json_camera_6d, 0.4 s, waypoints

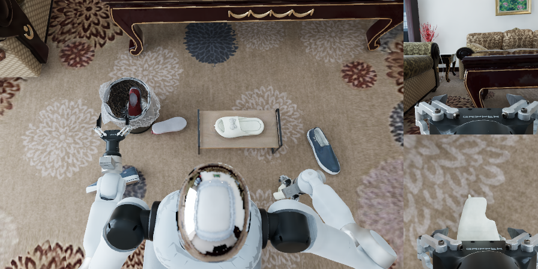R 412 285 1473, -8 30 95, -42 -88 24, 101. L -355 -88 1187, -7 -94 34, 100 -5 6, 101. Camera 1546, 1 -30 -96
{"right": {"position": [0.412, 0.285, 1.473], "rotation": [-0.906, 0.375, -0.196, -0.416, -0.876, 0.245], "gripper": 0.101}, "left": {"position": [-0.355, -0.088, 1.187], "rotation": [0.038, -0.342, -0.939, 0.997, -0.049, 0.058], "gripper": 0.101}}

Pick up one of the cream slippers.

{"right": {"position": [0.410, 0.292, 1.493], "rotation": [-0.906, 0.378, -0.193, -0.418, -0.872, 0.254], "gripper": 0.061}, "left": {"position": [-0.355, -0.088, 1.187], "rotation": [0.038, -0.342, -0.939, 0.997, -0.049, 0.058], "gripper": 0.101}}
